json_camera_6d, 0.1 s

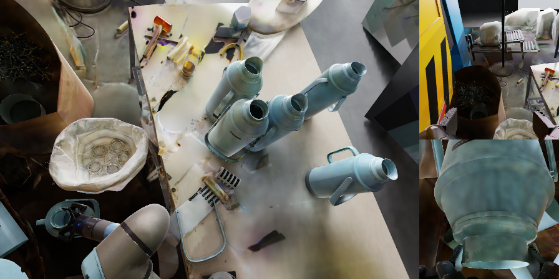R -616 327 983, -92 -7 37, -22 90 -38, 74. L -311 122 200, -41 -60 69, 90 -13 42, 87. Camera 1579, 27 -31 -91
{"right": {"position": [-0.616, 0.327, 0.983], "rotation": [0.310, 0.433, 0.847, -0.221, 0.899, -0.379], "gripper": 0.074}, "left": {"position": [-0.311, 0.122, 0.200], "rotation": [0.168, -0.790, -0.590, 0.898, -0.125, 0.423], "gripper": 0.087}}

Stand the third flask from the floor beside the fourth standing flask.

{"right": {"position": [-0.594, 0.322, 0.946], "rotation": [0.301, 0.466, 0.832, -0.281, 0.877, -0.389], "gripper": 0.034}, "left": {"position": [-0.311, 0.122, 0.200], "rotation": [0.168, -0.790, -0.590, 0.898, -0.125, 0.423], "gripper": 0.087}}
